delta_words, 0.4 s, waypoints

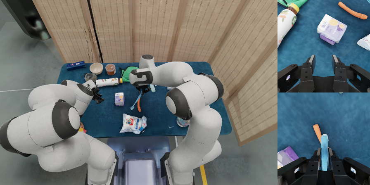R 38 1004 612, -8 98 -16, 87 -1 -49, 13. L -252 976 549, 41 87 28, 57 0 -82, 33. Camera 1128, 2 85 52, 100 -2 0

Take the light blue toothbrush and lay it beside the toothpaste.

R left 18 up 7 near 5 cw 11 close 13 L right 58 up 16 cw 3 open 1
